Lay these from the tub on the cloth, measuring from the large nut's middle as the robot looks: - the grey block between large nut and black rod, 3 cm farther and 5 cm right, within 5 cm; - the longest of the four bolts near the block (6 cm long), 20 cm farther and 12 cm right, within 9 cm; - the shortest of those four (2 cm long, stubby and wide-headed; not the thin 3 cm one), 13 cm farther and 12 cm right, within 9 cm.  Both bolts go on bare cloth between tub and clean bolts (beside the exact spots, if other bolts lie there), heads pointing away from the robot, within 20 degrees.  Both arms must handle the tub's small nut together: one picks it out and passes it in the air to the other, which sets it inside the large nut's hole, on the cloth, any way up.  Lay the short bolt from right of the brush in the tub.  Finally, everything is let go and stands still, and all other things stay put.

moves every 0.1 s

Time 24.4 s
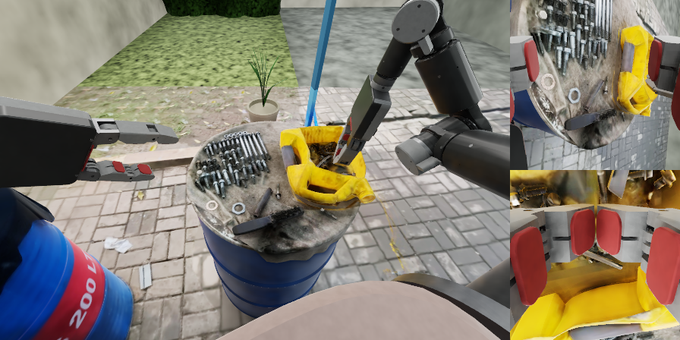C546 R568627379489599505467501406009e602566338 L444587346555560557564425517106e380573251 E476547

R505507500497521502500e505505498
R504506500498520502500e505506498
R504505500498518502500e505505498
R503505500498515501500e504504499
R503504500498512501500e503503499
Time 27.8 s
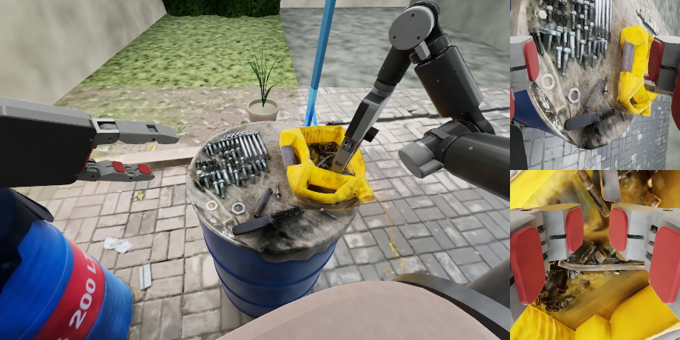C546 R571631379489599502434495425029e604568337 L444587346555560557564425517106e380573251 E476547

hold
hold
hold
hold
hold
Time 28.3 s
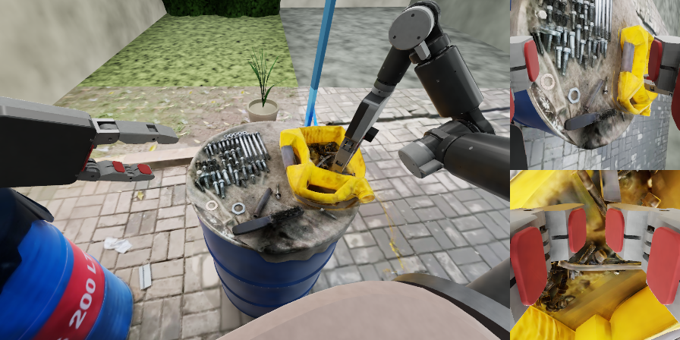C546 R571631379489599502434495425027e604568337 L444587346555560557564425517106e380573251 E476547

hold
hold
hold
hold
hold
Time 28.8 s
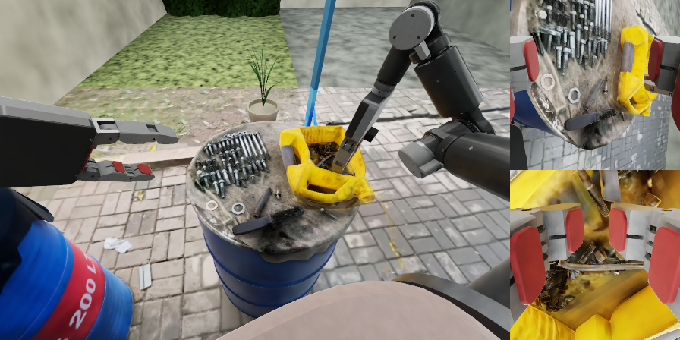C546 R571631379489599502434495425027e604568337 L444587346555560557564425517106e380573251 E476547

hold
hold
hold
hold
hold
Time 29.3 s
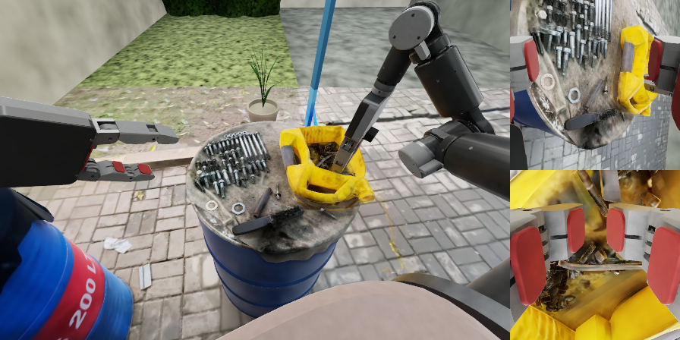C546 R571631379489599502434495425027e604568337 L444587346555560557564425517106e380573251 E476547

hold
hold
hold
hold
hold
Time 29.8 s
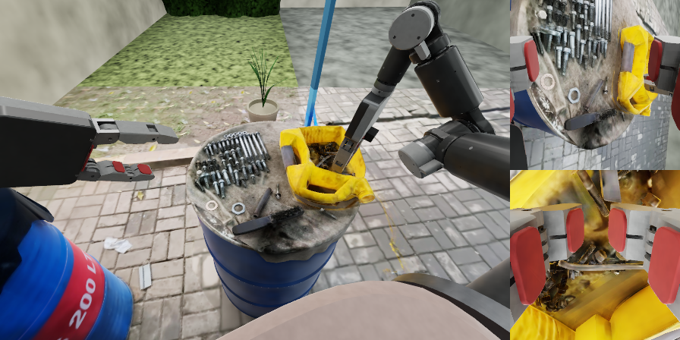C546 R571631379489599502434495425026e604568337 L444587346555560557564425517106e380573251 E476547

hold
hold
hold
hold
hold
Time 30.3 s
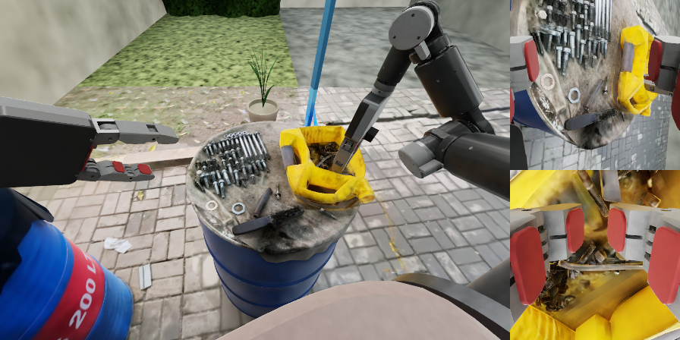C546 R571631379489599502434495425028e604568337 L444587346555560557564425517106e380573251 E476547

hold
hold
hold
hold
hold
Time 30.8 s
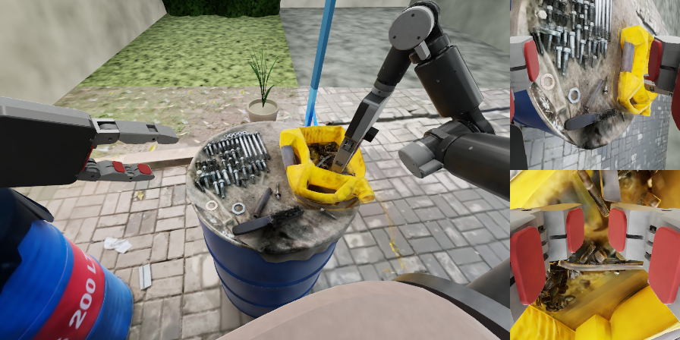C546 R571631379489599502434495425026e604568337 L444587346555560557564425517106e380573251 E476547

hold
hold
hold
hold
hold
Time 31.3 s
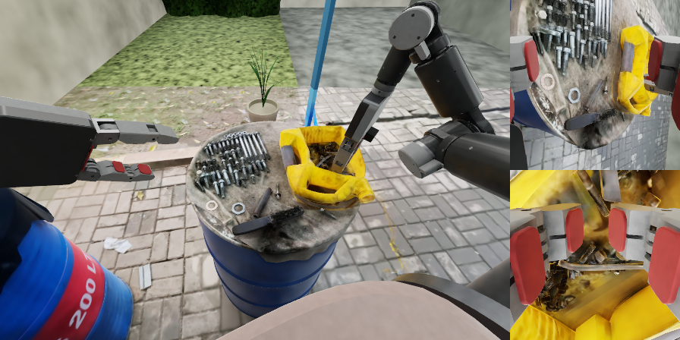C546 R571631379489599502434495425029e604568337 L444587346555560557564425517106e380573251 E476547

hold
hold
hold
hold
hold
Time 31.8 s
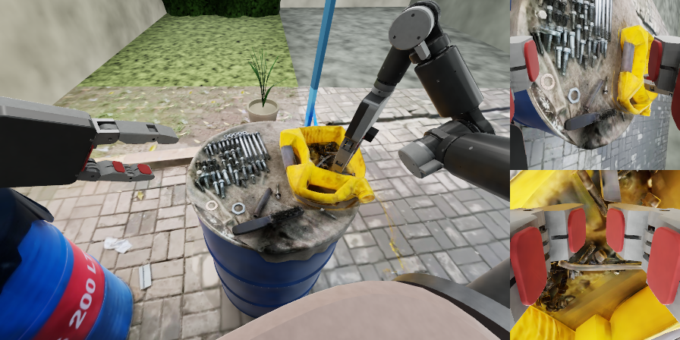C546 R571631379489599502434495425026e604568337 L444587346555560557564425517106e380573251 E476547

hold
hold
hold
hold
hold
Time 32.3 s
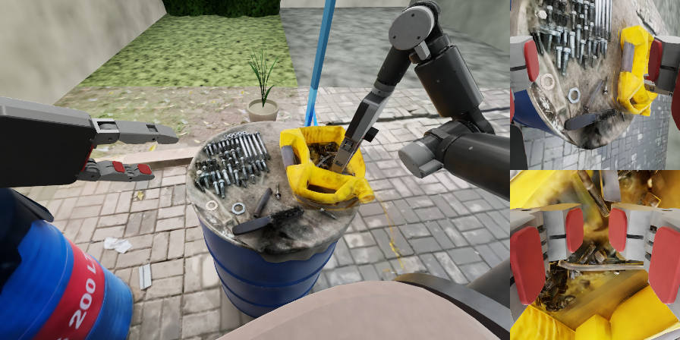C546 R571631379489599502434495425028e604568337 L444587346555560557564425517106e380573251 E476547

hold
hold
hold
hold
hold
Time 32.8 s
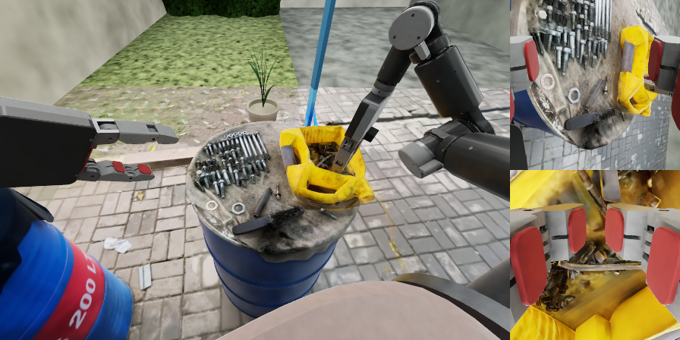C546 R571631379489599502434495425026e604568337 L444587346555560557564425517106e380573251 E476547

hold
hold
hold
hold
hold
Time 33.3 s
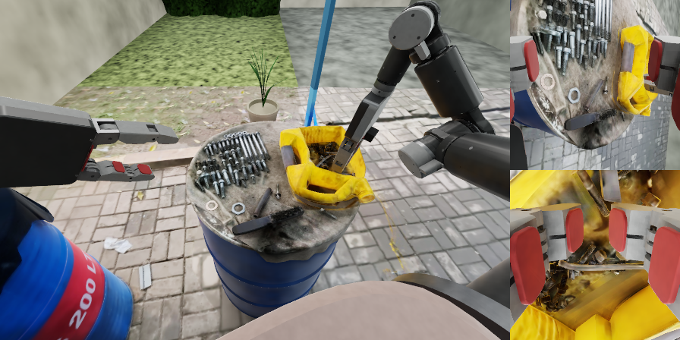C546 R571631379489599502434495425028e603568337 L444587346555560557564425517106e380573251 E476547

hold
hold
R497500501500501500500
R494500501
R494500500500501501500
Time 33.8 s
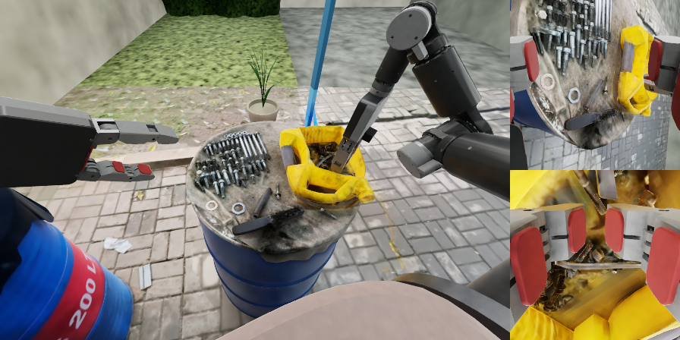C546 R570631379490599502434494425024e603568338 L444587346555560557564425517106e380573251 E476547

R497502500
R499504501
R499504500
R500504500
R500504500
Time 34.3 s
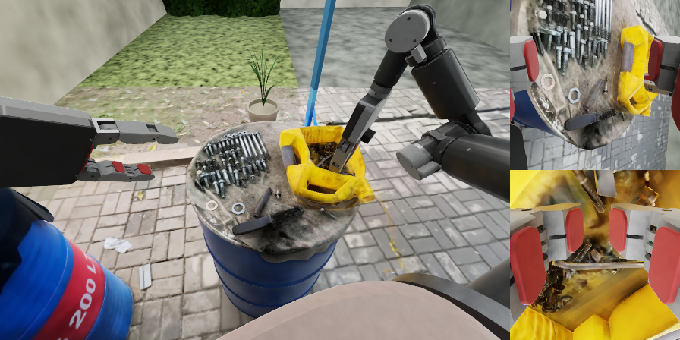C546 R569633379489599502433494426028e603569337 L444587346555560557564425517106e380573251 E476547

R500503500
R500503500
R500503500
R500503500
R499502500
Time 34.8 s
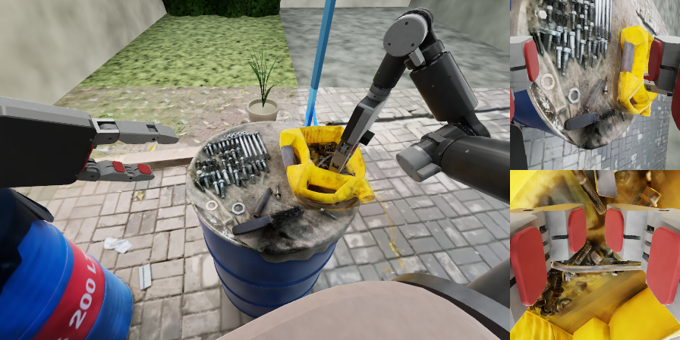C546 R569634379489599502433494426026e603570337 L444587346555560557564425517106e380573251 E476547

R500502500
R500503500
R500503500
R500503500
R500503500
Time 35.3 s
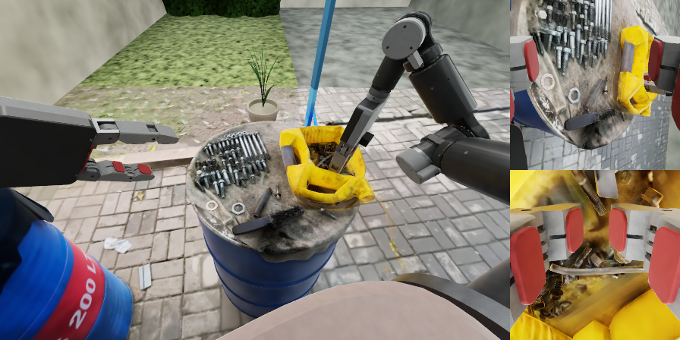C546 R569635379489599502433494426028e603571337 L444587346555560557564425517106e380573251 E476547

hold
R500502500
R500502500
R500502500
hold
